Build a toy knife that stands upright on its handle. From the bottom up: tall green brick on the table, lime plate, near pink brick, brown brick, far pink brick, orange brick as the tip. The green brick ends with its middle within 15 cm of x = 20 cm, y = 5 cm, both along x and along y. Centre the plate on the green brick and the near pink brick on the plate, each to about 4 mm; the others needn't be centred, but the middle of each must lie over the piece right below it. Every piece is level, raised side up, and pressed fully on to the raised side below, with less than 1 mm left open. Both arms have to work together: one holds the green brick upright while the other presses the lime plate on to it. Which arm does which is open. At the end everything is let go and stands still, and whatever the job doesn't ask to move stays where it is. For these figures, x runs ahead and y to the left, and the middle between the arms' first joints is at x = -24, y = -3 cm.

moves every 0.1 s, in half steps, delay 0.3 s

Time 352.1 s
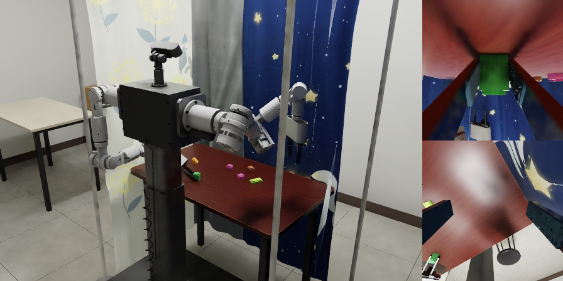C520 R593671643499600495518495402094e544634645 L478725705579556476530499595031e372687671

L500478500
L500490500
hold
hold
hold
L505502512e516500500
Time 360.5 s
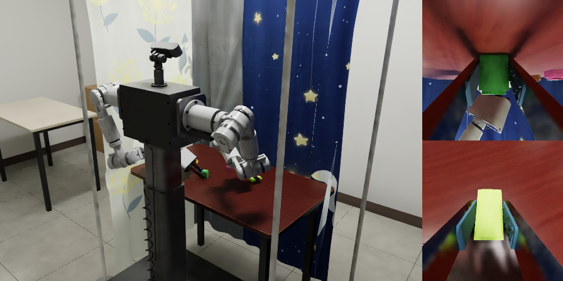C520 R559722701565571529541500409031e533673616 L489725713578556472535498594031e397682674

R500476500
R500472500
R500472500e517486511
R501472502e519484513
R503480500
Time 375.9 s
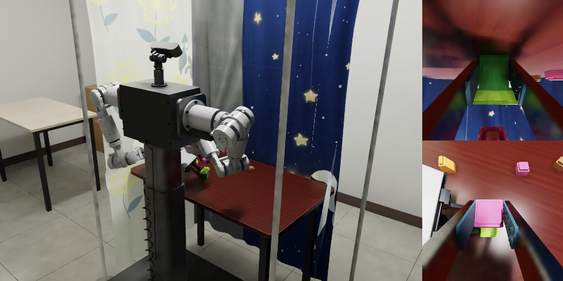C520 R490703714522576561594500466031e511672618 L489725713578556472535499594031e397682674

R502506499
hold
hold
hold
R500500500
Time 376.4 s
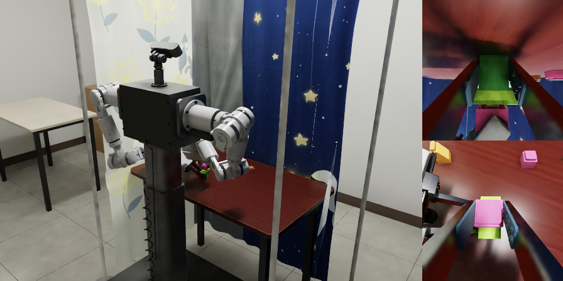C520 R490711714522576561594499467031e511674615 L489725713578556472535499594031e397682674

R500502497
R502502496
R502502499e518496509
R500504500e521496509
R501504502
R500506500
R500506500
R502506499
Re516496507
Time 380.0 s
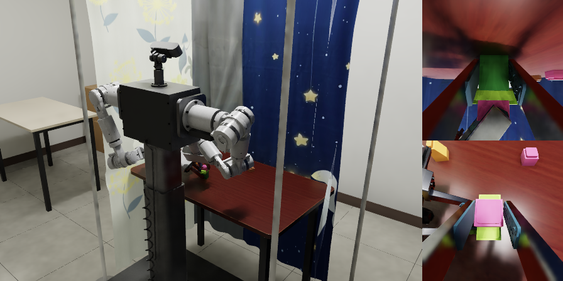C520 R490713714522576561594499467041e517672618 L489725713578556472535499594031e397682674

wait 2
R500488500
R500476500
R500470500
R500470500e513486518
R500472500e514484520
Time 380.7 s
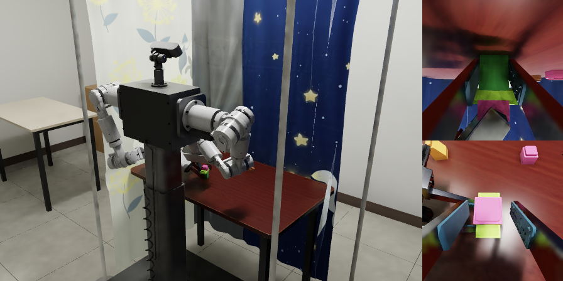C520 R490712713522576561594499467052e517672618 L489725713578556472535499594031e397682674

R500472503
R501472502
R500472500
R498472501
R498472501
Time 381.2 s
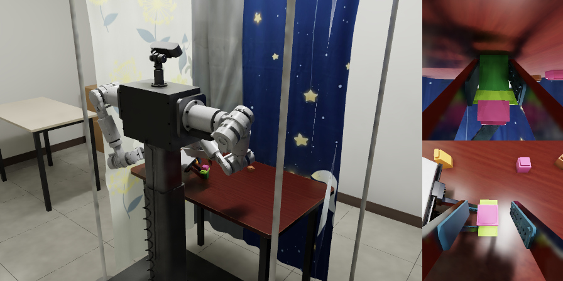C520 R490706713522576561594499467052e518670621 L489725713578556472535499594031e397682674

R500470500e512482521
R500472500e515480521
R501484502
R500496500
hold
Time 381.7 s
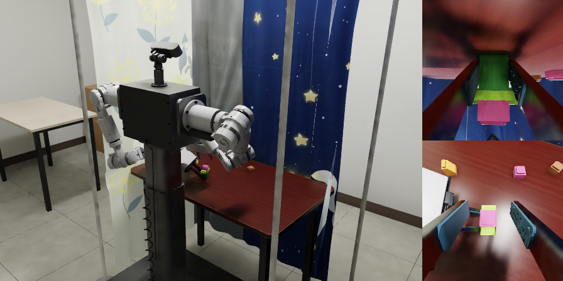C520 R491698713522577560594499466052e519666625 L489725713578556472535499594031e397682674

hold
R501502502e502500499
R505504503497498500500e503500500
R511510504493494498500e504500502
R518516506490492498500e506500500
R523520509489492499500e508500501
R527522511487490498500e510498502
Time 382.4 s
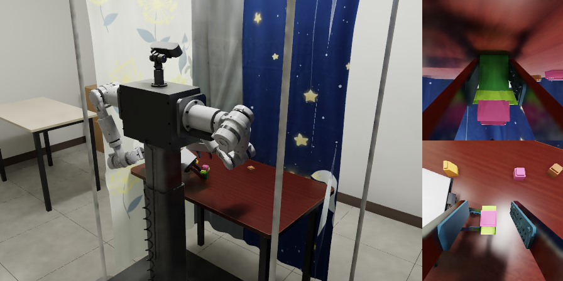C520 R490697713522577560595498468052e520665626 L489725713578556472535499594031e397682674

R532524513485486497500e511498501
R534528513484484500500e513498502
R537530513486484502500e516500500
R541530515486482502500e517498501
R544528515485480504500e517496504
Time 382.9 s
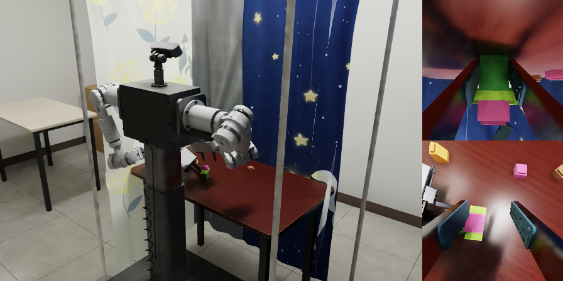C520 R497703716517584552598493480052e522665627 L489725713578556472535499594031e397682674

R544526515487480506500e518496503
R545522517490478506500e521496503
R548520520494478508500e523496502
R551516520496480511500e523498502
R551512520499478511500e523496502
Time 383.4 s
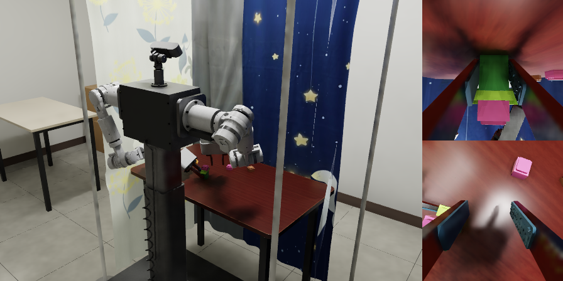C520 R508710720505590543600494500052e526664627 L489725713578556472535499594031e397682674

R552508521503480510500e524496501
R555504525507482512500e527496501
R557498525509482511500e525494502
R559494524513484510500e525494502
R557490525515486508500e524496501
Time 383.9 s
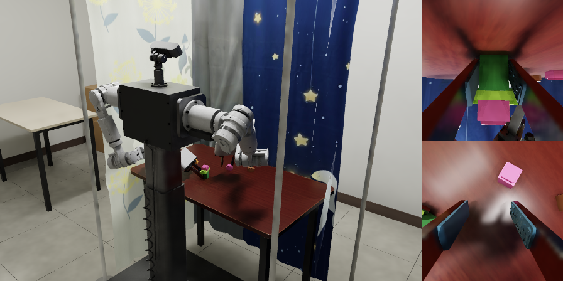C520 R521714725488590541598503521052e532663628 L489725713578556472535499594031e397682674

R559490524515488508500e524494501
R559486524518490506500e524494501
R559484521519492505500e521496498
R557484518517494504500e520494499
R553484516515496503500e518494500
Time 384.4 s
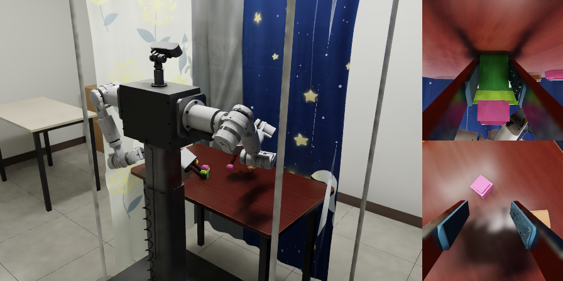C520 R536712732475583550593506537052e539662628 L489725713578556472535499594031e397682674

R548484514516496500500e516496500
R542486512514498501500e514496498
R533488509511498501500e513496500
R526492507507500499500e508496501
R515496503e506498500
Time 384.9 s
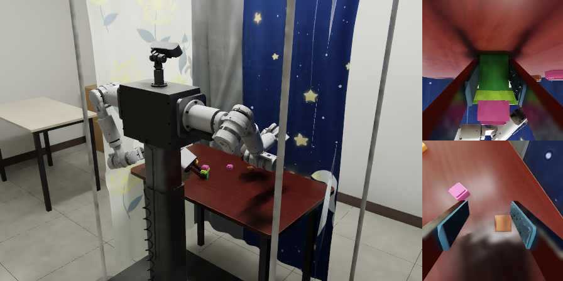C520 R549708736470574560590502543052e543661628 L489725713578556472535499594031e397682674

R506498500e503498500
hold
hold
hold
hold
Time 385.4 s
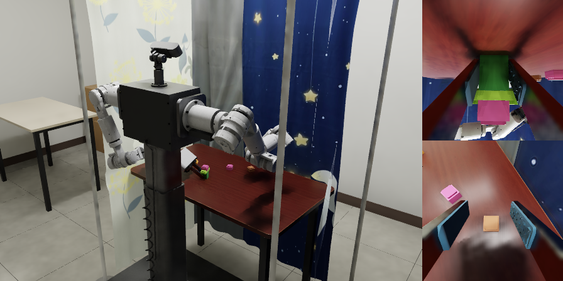C520 R553707737470571563590500543052e545660628 L489725713578556472535499594031e397682674

R501512502
R501524502
R500528500
R500528500
R500518500
R500518500
R501524502
R500528500
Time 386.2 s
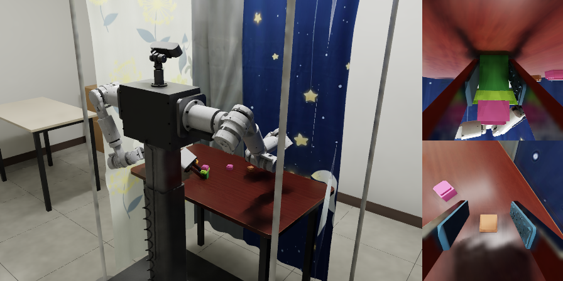C520 R554711738470571563590499543052e545660628 L489725713578556472535499594031e397682674

R500528500
R502518499
R500518500
R501524502
R500530500e509502495
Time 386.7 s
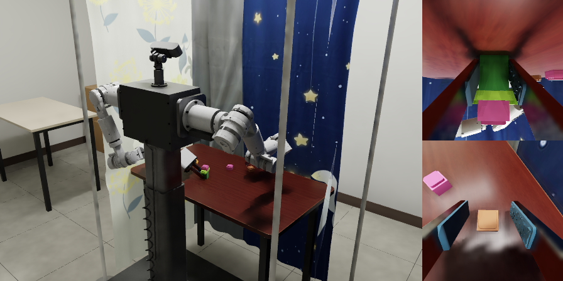C520 R554717738470571563590499543052e545661628 L489725713578556472535499594031e397682674

R500528500e510502494
R502518499
R500506500501500502460
R501500502501500502460
R502500499500500500460
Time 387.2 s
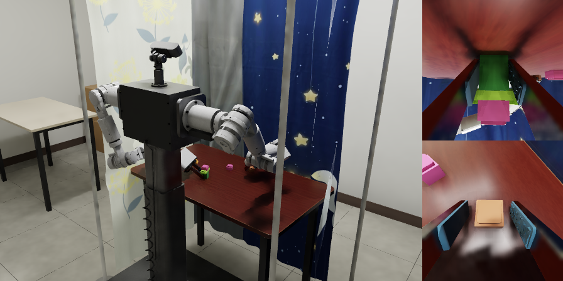C520 R554725737470571563590501543052e546661627 L489725713578556472535499594031e397682674

R502500499500500500470
R500500500500500500470
R500500500500500500470
R500488500
R500476500
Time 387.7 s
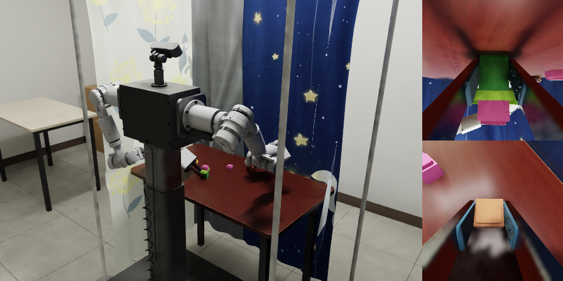C520 R554725737469571564590500543031e546661627 L489725713578556472535499594031e397682674

R500472500
R500472500
R500472500
R500472500
R500474500
R500476500
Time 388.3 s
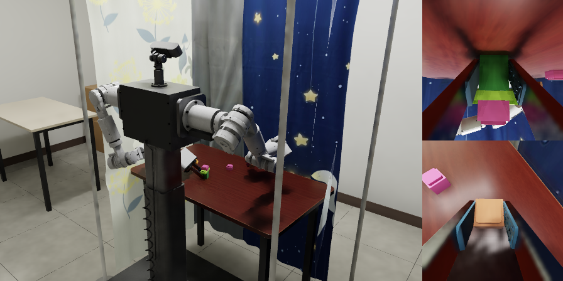C520 R554718738469570564590500543031e546661627 L489725713578556472535499594031e397682674

R500474500
R500472500
R500472500
R500472500
R500470500
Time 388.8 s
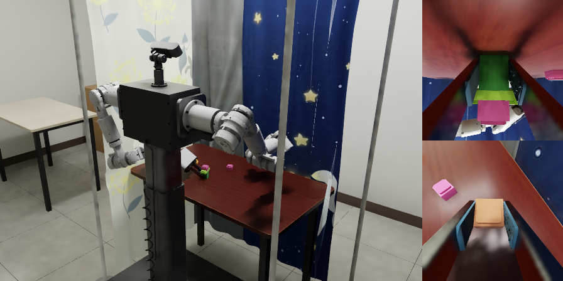C520 R554711738469570564590501543031e546661627 L489725713578556472535499594031e397682674

R500474500
R500486500
hold
hold
hold
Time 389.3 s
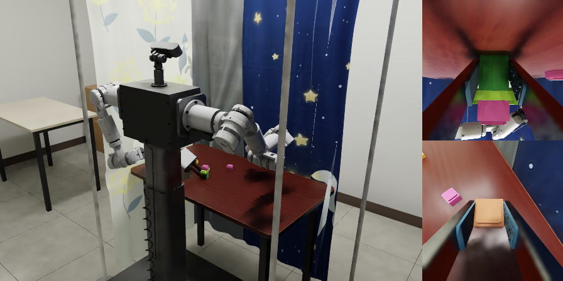C520 R554705738469570564590501543031e547660627 L489725713578556472535499594031e397682674

R499502498e499502498
R490506498497502500490e496502498
R479510494492502499490e493504501
R470516489489502499490e488502502
R460520487487502498490e484506500
R453520485485502497490e483506501
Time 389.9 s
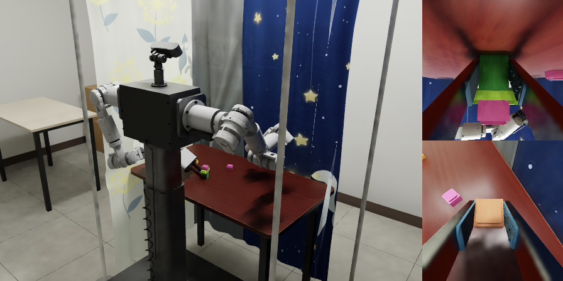C520 R553705737470572563591501542031e547660627 L489725713578556472535499594031e397682674

R448524481482504497490e480506501
R445524478482508494490e479508500
R441522476482510491490e476510499
R440520475482510491490e474508501
R443516475484512490490e473506499
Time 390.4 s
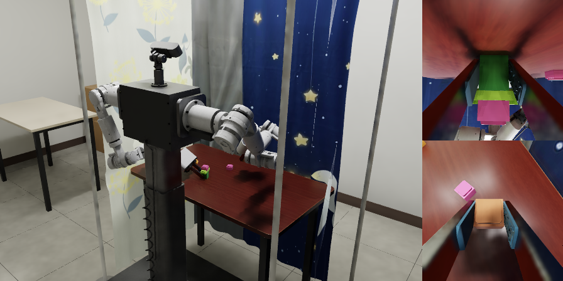C520 R542710733475580554593504538031e543661628 L489725713578556472535499594031e397682674

R443512475487514490490e472508498
R443508475490516488490e471510496
R443502475494518487490e471510496
R444494477497520487490e471508496
R446488480500522487490e472506498
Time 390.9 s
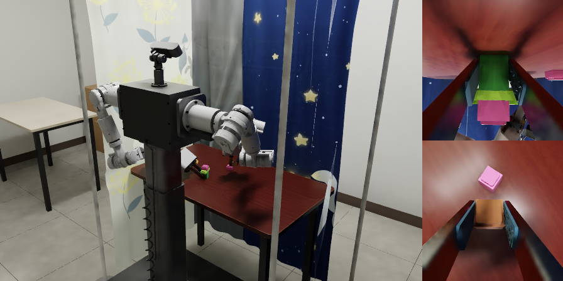C520 R527714727488589544597501524031e536663627 L489725713578556472535499594031e397682674

R449482483505522488490e473506496
R449478483509522489490e475508495
R449472483512522493490e475506495
R450466487516520494490e476506497
R453464487517520496490e478504495
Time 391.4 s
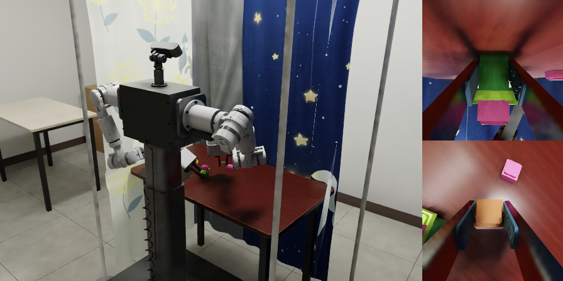C520 R513711721507589544600491503031e529665626 L489725713578556472535499594031e397682674

R453464487520520499490e479504497
R456462488521518500490e481504495
R458462488520516502490e482502497
R463464490518514503490e483500499
R467466491517510504490e486500499
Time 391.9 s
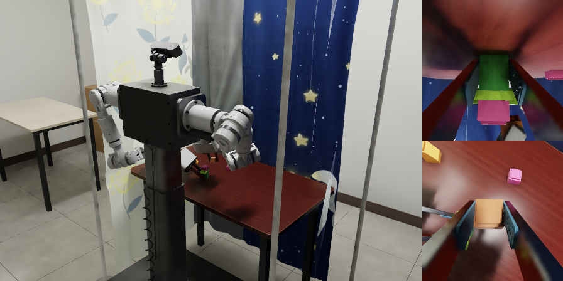C520 R501702718520581555598490481031e523666625 L489725713578556472535499594031e397682674

R471470490515510506490e489502499
R477476491512508505490e492500499
R482482494510504502490e494500500
R490490498e497500500
R497498500e497500500
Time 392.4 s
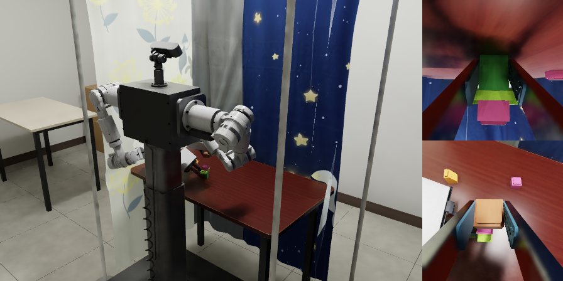C520 R493694715524573564595497469031e520667625 L489725713578556472535499594031e397682674

hold
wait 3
R500516503501502502490e487514485
R500552506e464540452
R499584498e445554426
R501574492e452542433
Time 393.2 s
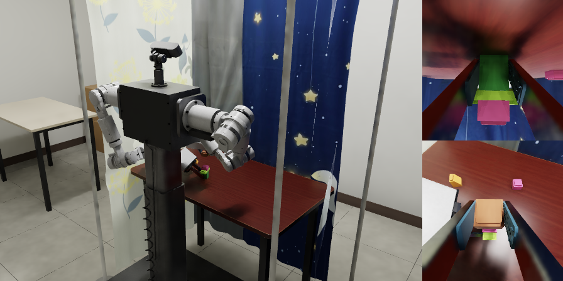C520 R490693714524570567594500467031e518668623 L489725713578556472535499594031e397682674

R499536493e477518470
R499508498
hold
hold
hold
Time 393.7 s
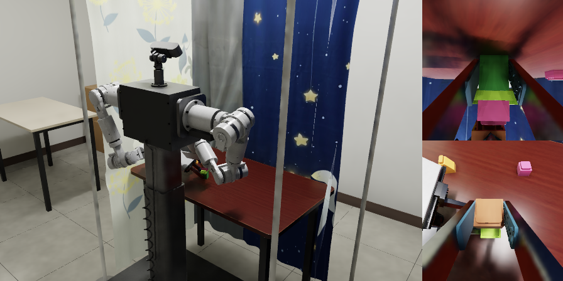C520 R489707713524571566594500466031e509676611 L489725713578556472535499594031e397682674

R502502499
R503504500
R504504502
R504502502e516494513
R501502502e519494513
R500504500
R502506499
R502506499
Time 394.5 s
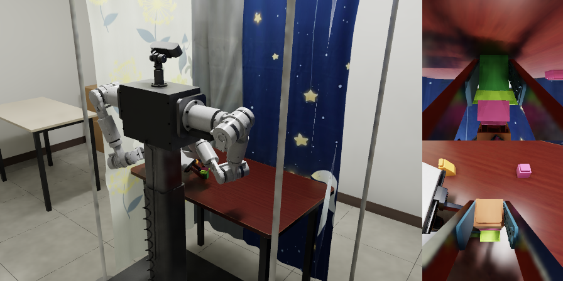C520 R490706715524570567594501466031e511676612 L489725713578556472535499594031e397682674

R500506500
R500506500e513494510
Re516494513
hold
hold
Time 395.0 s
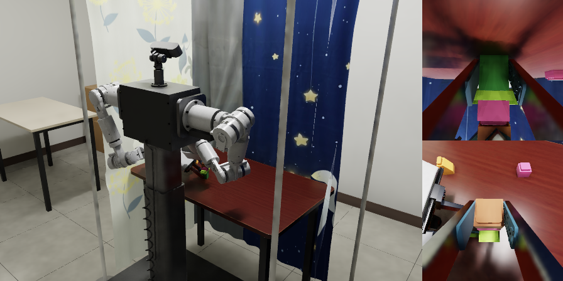C520 R490707714524570567594501466031e512676613 L489725713578556472535499594031e397682674

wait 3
R500504500
R499506498
R500504497
R502504499e509496508
R500504500e512494508
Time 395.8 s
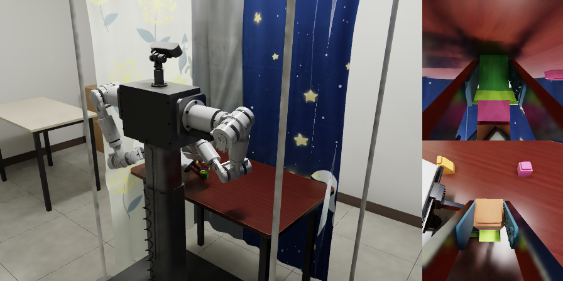C520 R490708715524570567594501466031e514675614 L489725713578556472535499594031e397682674

R500504500
R502504499
hold
hold
hold
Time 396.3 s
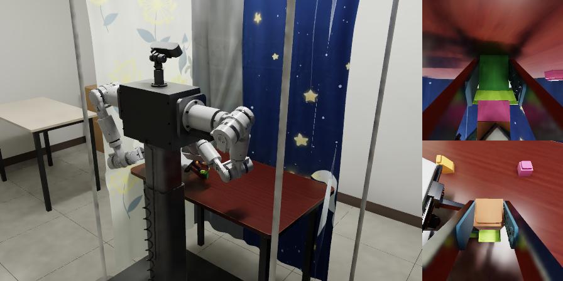C520 R490709715524570568594501466031e516675614 L489725713578556472534499594031e397682674

hold
R500498500
R500496500
R500498500499500498523
R500498500499500498523
R500498500500500500518
R501498502500500500505
hold
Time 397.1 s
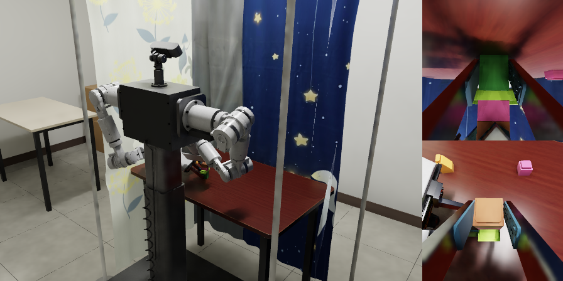C520 R490709714524570567594500466041e516675615 L489725713578556472535499594031e397682674

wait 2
R500488500
R500476500
R500472500
R500472500
R500476500e513486518
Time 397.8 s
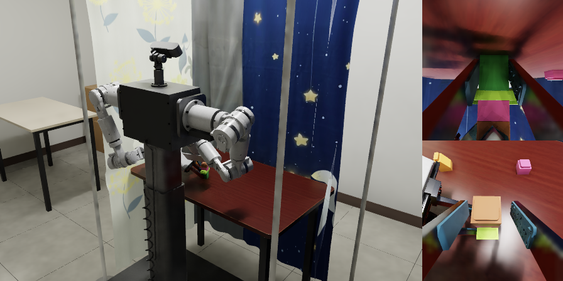C520 R491708714524571566594500466053e516674615 L489725713578556472535499594031e397682674

R500474500e514486520
R501470502
R500470503
R498472501
R500476500
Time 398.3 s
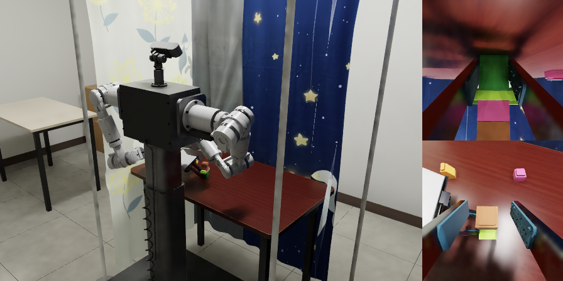C520 R491701714525571566594500466053e517672619 L489725713578556472535499594031e397682674

R500488500e510490512
Re512492508
hold
hold
hold
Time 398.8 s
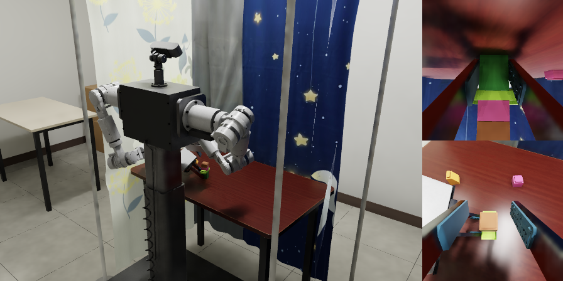C520 R490695714524571567594500466053e517669622 L489725713578556472535499594031e397682674

R506504508e503500500
R522518529499498498500e513498502
R544536555497496497500e524496506
R566550572497496497500e532492507
R584558581499496498500e539490509
R598558582e540488511
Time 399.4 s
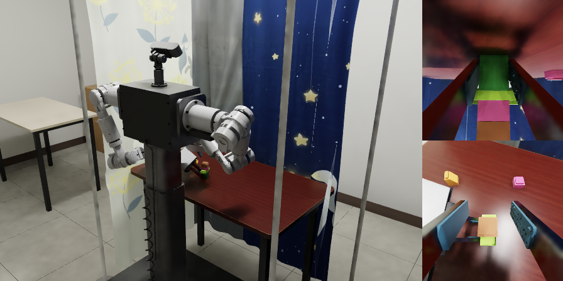C520 R493698718524571566594499467053e519668623 L489725713578556472535499594031e397682674

R603552576e537486510
R597542562503502503500e533488509
R580528545e529490504
R552516524e520494502
R519504510e508498501
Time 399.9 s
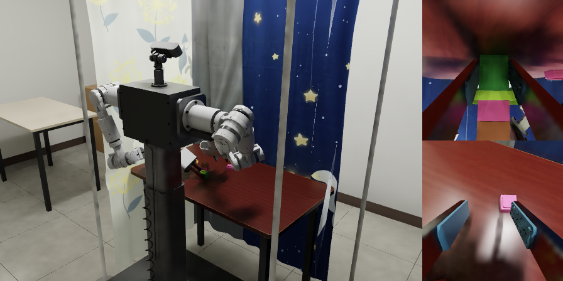C520 R516713738523571566595498470053e528666625 L489725713578556472535499594031e397682674

R504500502
hold
hold
hold
R500512503501498502500
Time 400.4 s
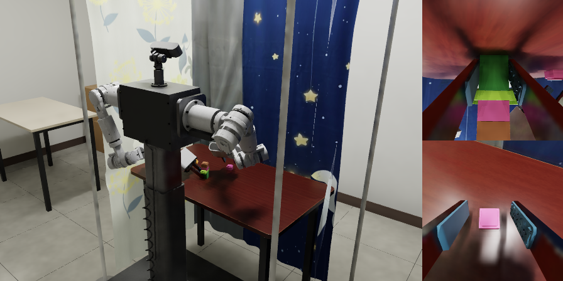C520 R525716743523571566595499468053e532665626 L489725713578556472535499594031e397682674

R500522503
R500526500
R500526500
R500524500
R500522500
R500520500e508496504
R500514500e511494504
